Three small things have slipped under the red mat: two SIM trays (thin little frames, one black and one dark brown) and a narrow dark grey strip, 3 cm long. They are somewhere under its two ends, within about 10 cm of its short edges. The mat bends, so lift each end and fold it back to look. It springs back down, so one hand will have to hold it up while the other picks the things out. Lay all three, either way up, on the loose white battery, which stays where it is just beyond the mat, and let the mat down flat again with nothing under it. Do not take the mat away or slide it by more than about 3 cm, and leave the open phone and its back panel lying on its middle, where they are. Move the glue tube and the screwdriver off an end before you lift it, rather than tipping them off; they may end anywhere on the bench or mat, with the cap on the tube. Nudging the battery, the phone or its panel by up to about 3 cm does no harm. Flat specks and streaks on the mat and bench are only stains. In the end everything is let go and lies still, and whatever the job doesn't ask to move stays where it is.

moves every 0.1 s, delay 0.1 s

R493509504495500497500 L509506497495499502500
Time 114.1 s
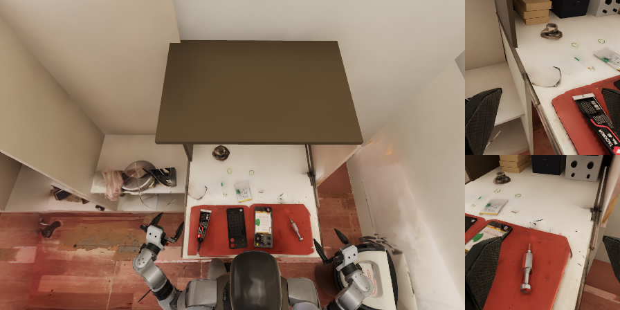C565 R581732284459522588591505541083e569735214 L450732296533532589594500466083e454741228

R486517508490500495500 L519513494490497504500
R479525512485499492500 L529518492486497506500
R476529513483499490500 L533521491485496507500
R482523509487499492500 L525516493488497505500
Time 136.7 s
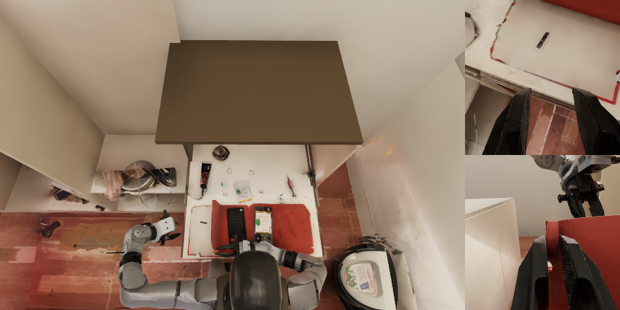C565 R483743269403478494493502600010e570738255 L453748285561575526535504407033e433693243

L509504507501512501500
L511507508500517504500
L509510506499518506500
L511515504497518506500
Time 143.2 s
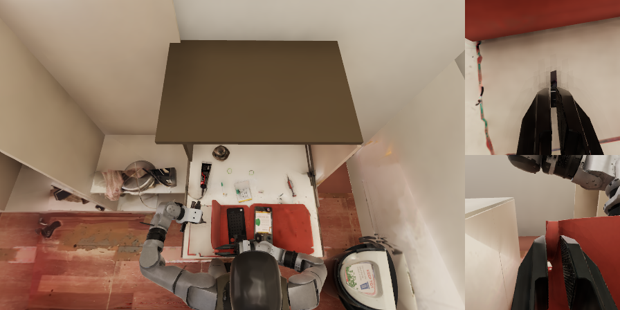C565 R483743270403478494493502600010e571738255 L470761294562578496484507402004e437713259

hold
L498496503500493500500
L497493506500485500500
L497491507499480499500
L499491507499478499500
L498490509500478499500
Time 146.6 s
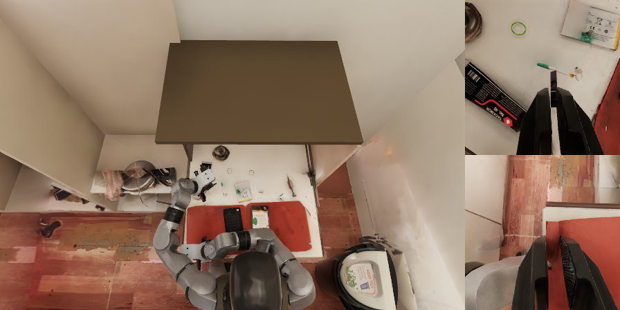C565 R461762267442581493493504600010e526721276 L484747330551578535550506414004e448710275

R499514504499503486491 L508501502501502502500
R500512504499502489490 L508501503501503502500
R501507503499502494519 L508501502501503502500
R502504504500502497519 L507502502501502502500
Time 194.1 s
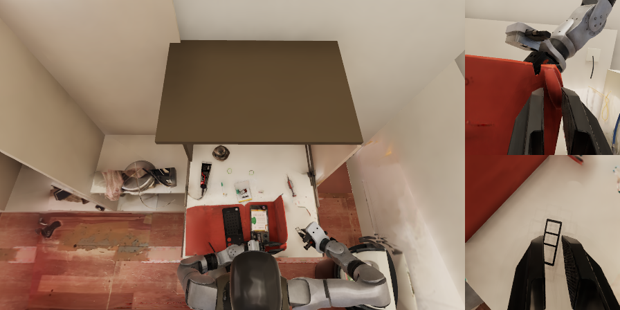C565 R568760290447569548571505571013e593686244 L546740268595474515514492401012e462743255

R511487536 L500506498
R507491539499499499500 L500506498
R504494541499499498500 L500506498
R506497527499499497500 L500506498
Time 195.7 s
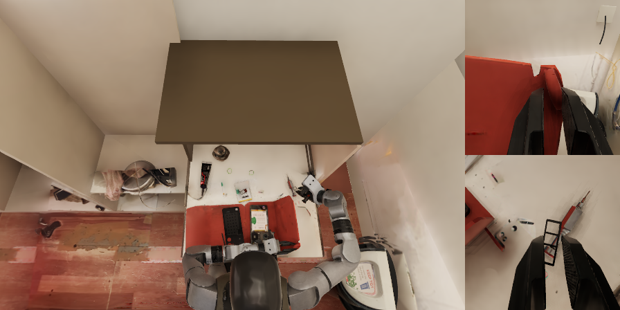C565 R568753329443570543565507575013e588708265 L560743269598508515516496401012e468740265

R497495509 L526516495497501521490e535497510
R497495509 L523513497497501520490
R497495508 L519510499498500519490
R496495508 L518509499498499519490
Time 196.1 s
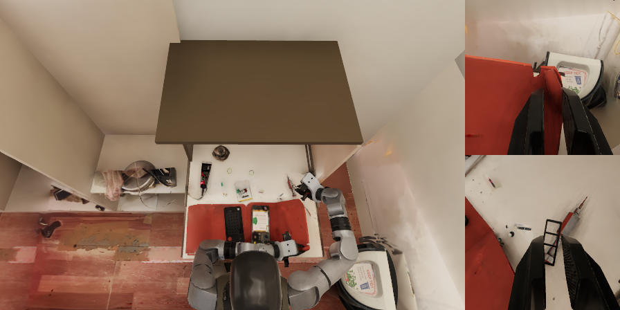C565 R567753332443570543566507575013e586708267 L570750267592536514516499401012e481738269

R495494508 L517506499498499518490
R495494508 L516505499498500518490
R495494508 L516504499497500516490
R495495508 L516504499497499516490
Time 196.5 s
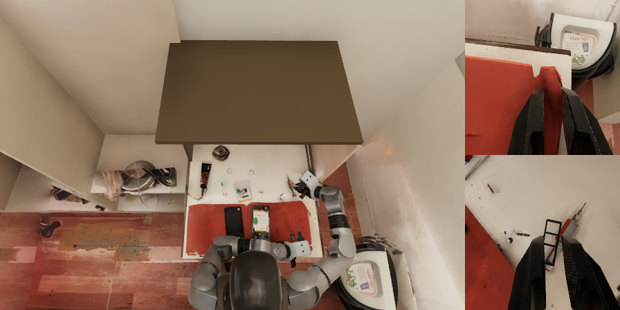C565 R566753333443570543566506575013e585708269 L574756267578561514515503401012e493733272

R495494508 L514505500497498516490
R495494508 L513506500497498516490
R495494507 L511507500497499514490
R494495507 L511507499497499512490
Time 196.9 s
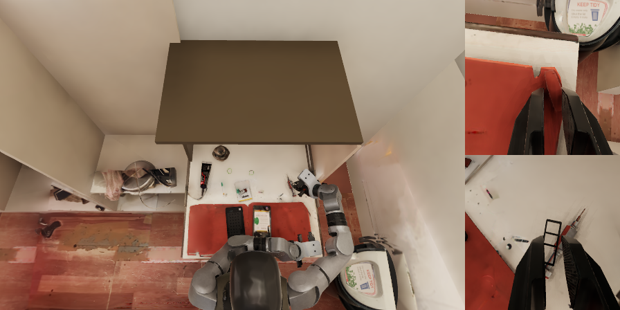C565 R564752335444570543566506575013e584708271 L577761267560579513515506401012e505725271

R494494507 L509504499497499508490
R493494508 L508502499497499505490
R494494507 L508498498498499500518
R493495507 L508495498499499498518
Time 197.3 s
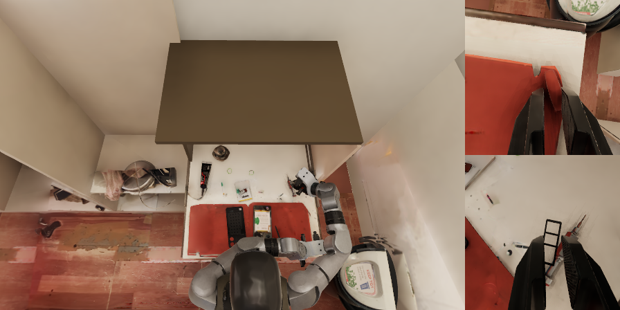C565 R563752336443570543565507575013e582708272 L578765267548587511515505401014e512719269

R493495507 L503482498500500496513
R493494507 L497470499500500496500
R492495507501502500500 L487468503500499495500
R489495507501504500500 L480472506499498494500
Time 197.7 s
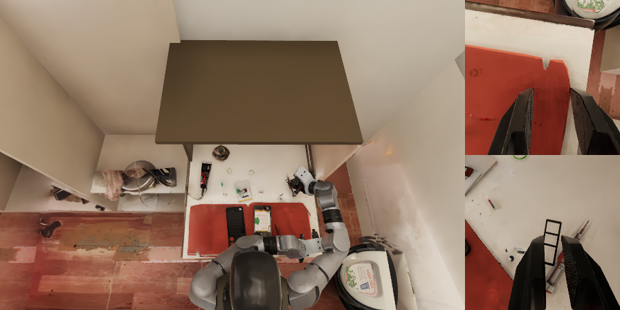C565 R561752337443570543566507575013e581708273 L576762269547587514517506402028e510719270

R487494507501504501500 L477476510499497493500
R484492507501505502500 L478476511500498493500
R483494507501506502500 L477478513501497493500
R482493507501507502500e495508503 L474479516501496493500
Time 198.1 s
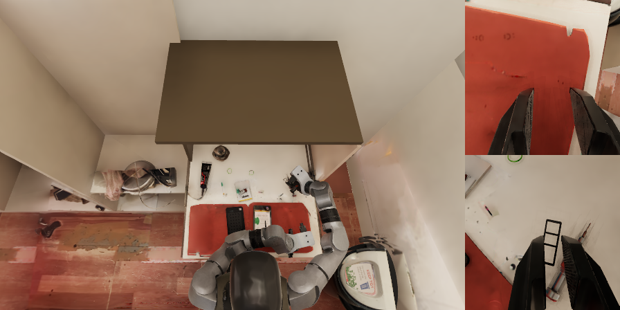C565 R558753339447572545570507571013e581709274 L564757275547587515522505403028e502725274

R486493505501505502500e496507502 L485482510500498493500
R489493505501505501500 L485481509500498493500
R489493505502506500500 L480482510501497493500
R485495504501507501500 L472483514501495494500
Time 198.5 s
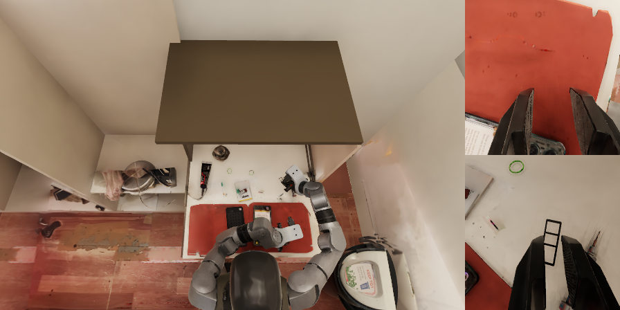C565 R554753339450572549575508565013e579711274 L555755280548585519527506404028e494728276

R486494503501504502500 L484484505500498494500
R487493503501504502500 L484484505500496493500
R486495503501505502500 L478485509501494492500e466497507
R482495503500506502500 L470484514502491492500e457495506
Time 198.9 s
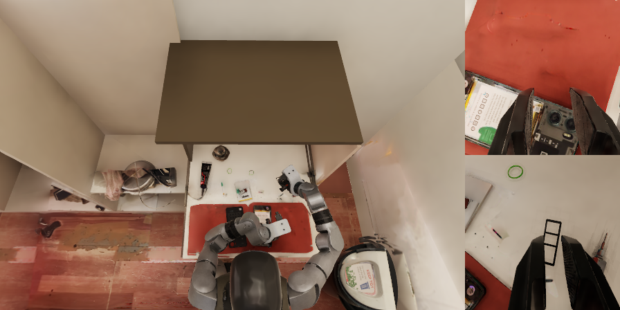C565 R550754339453572551580509560013e578713274 L545753285549584523533506406028e485729278

R487494503501505502500 L484484507501494492500
R488494503501505501500 L487484503500495491500
R486493504501505502500 L479485509502492492500
R483495503501506502500 L470484515503490492500e460493494
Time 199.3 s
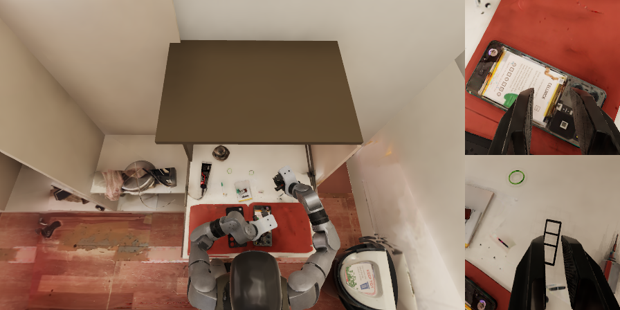C565 R546755340457572554584510554013e576715275 L535751289550582528541506409028e472728279

R488494503501504502500 L482484511503493492500e469489498
R488494502501504501500 L482484511503493492500
R487494503501505501500 L480485511503492491500
R482494503501506502500 L470484516504489491500
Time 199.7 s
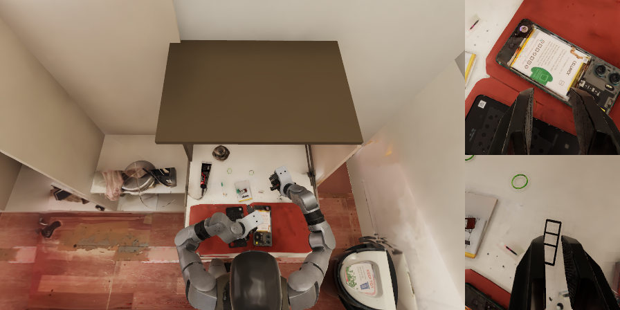C565 R543756340460573556587511548013e574718276 L524750292550580534550505413028e460726276

R488494503501504502500 L481483514505492492500e473489489
R489495502501505502500 L479482513505492493500e471484486
R488496502501508501500 L475483511505491492500
R484496501500509502500 L470484509505490491500
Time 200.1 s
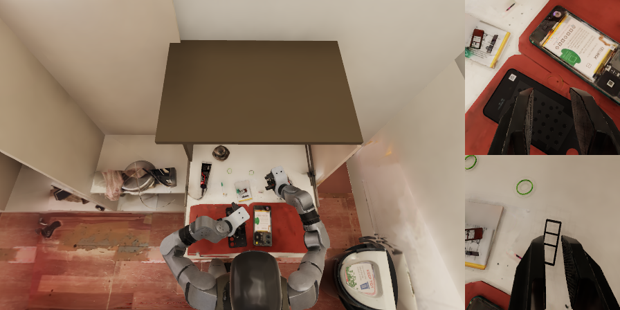C565 R539757340464573558591512540013e570721277 L513748295548578540559505419028e449723270

R488493502501506501500 L480482511506492493500
R489494502501508501500 L479480510507494494500
R487496502500510502500 L473481507506495495500
R483496501500512503500 L463482507506494496500e476482464
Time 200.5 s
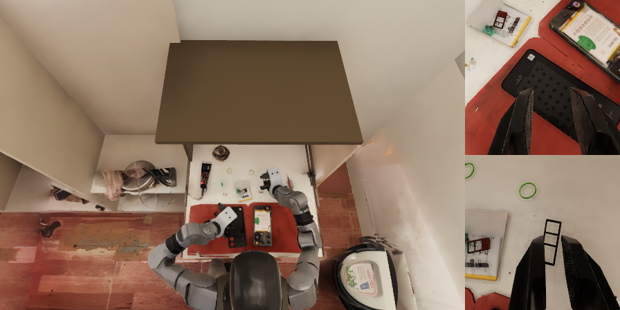C565 R535757339470574560594513530013e565724277 L503747296548576544566502425028e441721261

R490495503501509501500 L477480510508496496500e485485476
R490496502500509501500 L478480508508497496500
R488496502500511501500 L475481503507497495500
R483497501500512503500 L463481502508495497500
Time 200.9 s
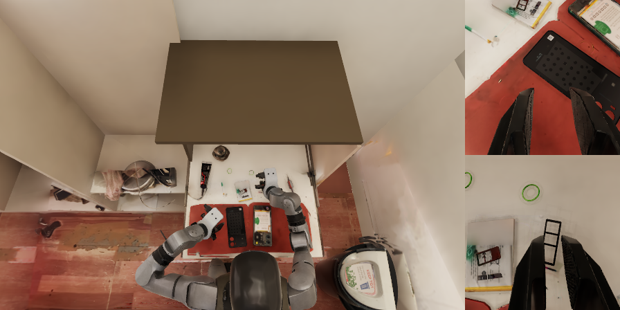C565 R531758339478575562597515517013e559728277 L492746294547576546570500428028e435716250

R490496502501509502500 L476478508510497497500
R490497502501510501500 L475476509511497498500
R486497502500511501500 L470479504510497499500
R482499501499513502500 L461482501508495499500
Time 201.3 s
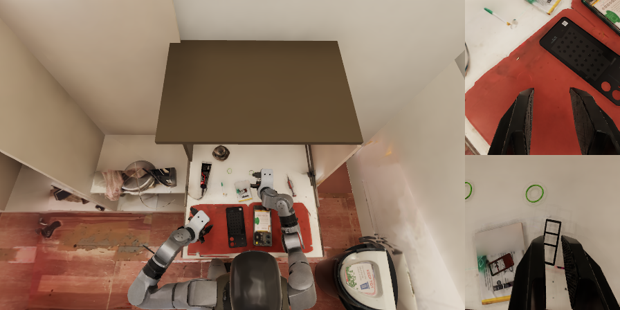C565 R528759339485576564598517503013e552730276 L482744292547574548573498432028e433714238

R483500501499517501500 L462479504510495500500
R480499502500520501500 L464479504510496501500
R478499502500521501500 L477483505508498501500
R480499503500521501500 L489486507507499501500
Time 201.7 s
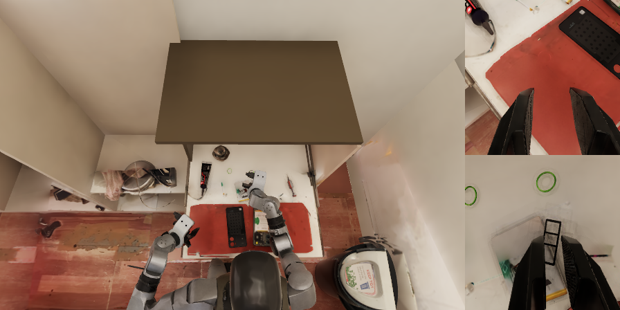C565 R521762337496579562596520481013e543732275 L470741290545572553577499436028e434713228

R487496503501514500500 L497490507506500501500
R488496503501512499500 L498492506505500501500
R487495503501511499500 L498492505505500501500
R484496502501511500500 L499492505505500501500
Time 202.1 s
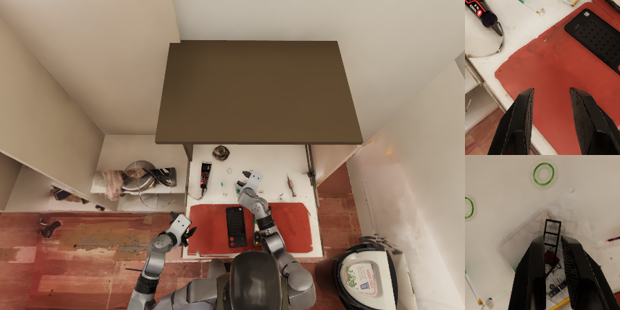C565 R517764337508581559590520461013e536730274 L468740291544571555577501436028e434713227

R488495502502508500500 L499494504504500501500
R490494502503506500500 L500497502
R489493503503505499500
R488492503503504499500
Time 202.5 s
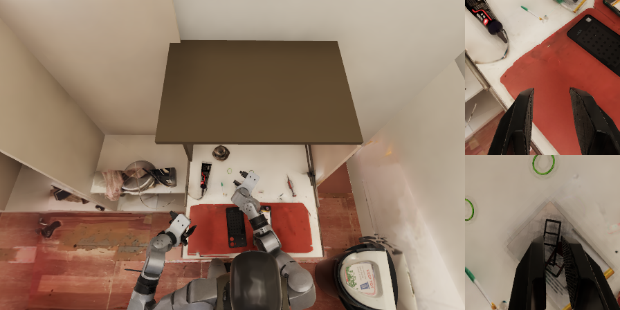C565 R514766337514582556584520450013e532727275 L468738292544569557577503436028e434713227

R488493503502504499500
R489493502502504500500
R489493503503504500500
R491492503503502499500
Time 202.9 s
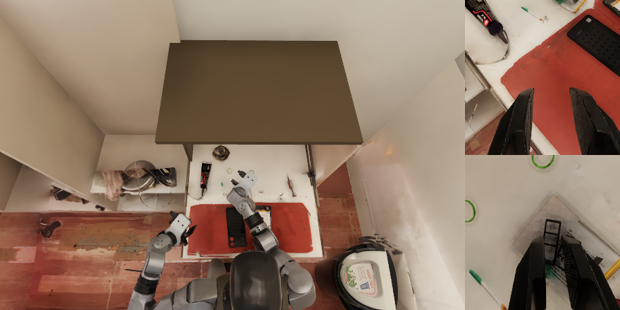C565 R512766336518583553580519443013e529724276 L468738292544569557577504436028e434713227

R492491504504500499500
R493490504504498499500
R493489504505497499500
R493489504504497499500
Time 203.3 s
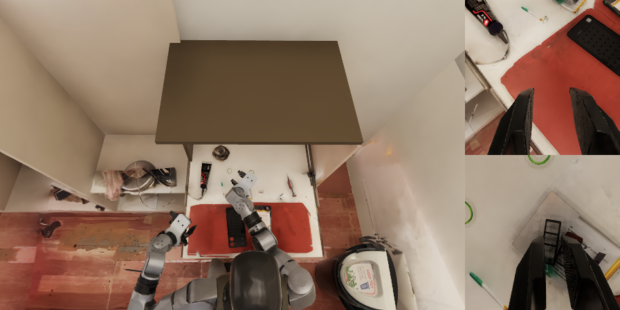C565 R511767336519584551578519440013e528723276 L468738292544569557577504436028e434713227

R493489504504497499500
R494492503503497499500
R497495502
R498496502
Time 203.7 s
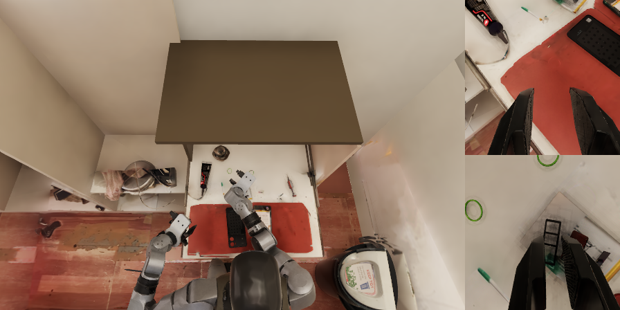C565 R510765337519582554579520442013e528723276 L468738292544569557577504436028e434713227

R499498501
hold
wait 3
R500503501
R500505502
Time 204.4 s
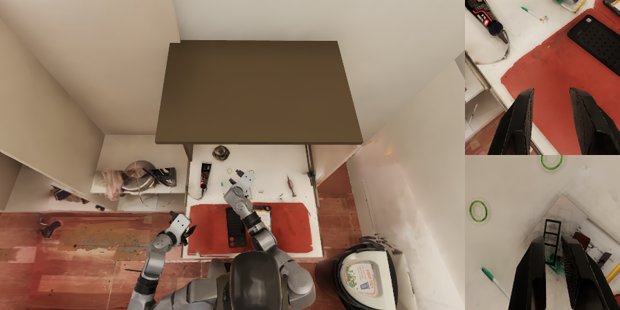C565 R510764337518581555580520443013e528723276 L468738292544569557577504436028e434713227

R501507502
R502507501
R503507501
R503507501
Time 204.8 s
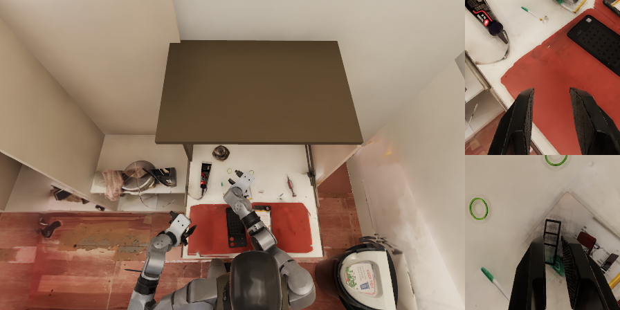C565 R509766338518581555581520444013e527722276 L468738292544569557577504436028e434713227

R503507501
R503505501
R503503501
R503501501500502500514
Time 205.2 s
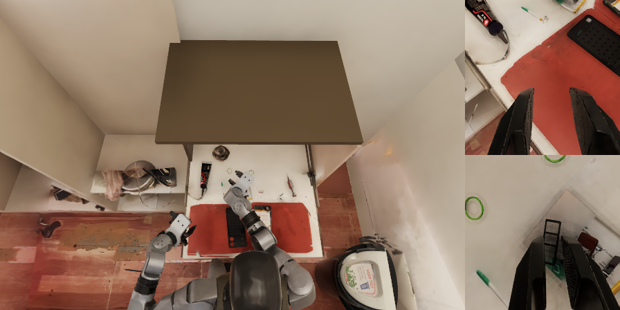C565 R509768338518581555580520444013e527721277 L468738292544569557577504436028e434713227

R503501500500502500511
R503501500500501500505
R502501500
R502501500
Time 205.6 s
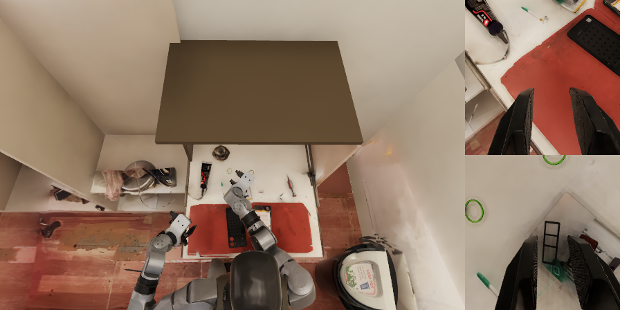C565 R509768338518581556580521444023e527721277 L468738292544569557577504436028e434713227

R502502499
R501502499
hold
hold
